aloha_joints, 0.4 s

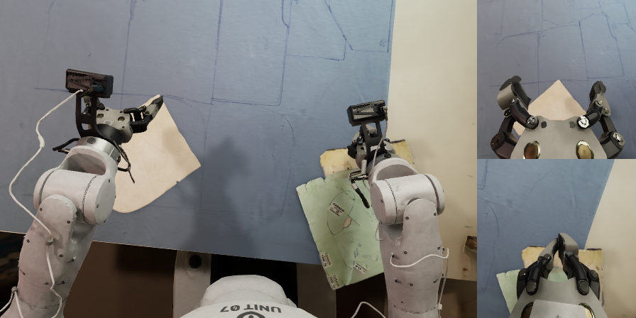R joints -95 -75 88 -121 -79 -1 73, 386 -246 49, 55 7 -83, 19 -98 5, 0. L joints 88 -57 -82 -126 61 17 -56, 456 248 182, 80 -12 -59, -14 -99 0, 120. Camera 300 -2 865, 4 4 -100, 0 -100 -4
[1.542, -1.000, -1.422, -2.206, 1.072, 0.301, -0.976, 1.00, -1.651, -1.303, 1.536, -2.108, -1.379, -0.022, 1.279, 0.00]

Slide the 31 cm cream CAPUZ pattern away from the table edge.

[1.542, -1.000, -1.422, -2.206, 1.072, 0.301, -0.976, 1.00, -1.621, -1.318, 1.523, -2.008, -1.377, -0.023, 1.221, 0.00]
